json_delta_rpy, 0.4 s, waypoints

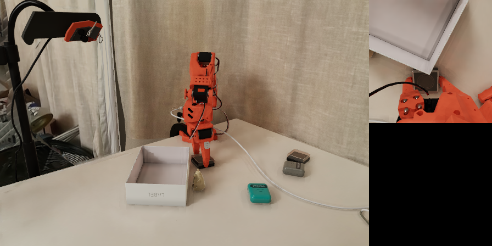R 111 -87 16, 0 0 -100, -99 17 0, 43. Camera 664 -474 364, -79 49 -36, 53 85 0

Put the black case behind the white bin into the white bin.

{"arm": {"position": {"x": 1.2, "y": -0.6, "z": 40.7}, "grip": 0.31}}
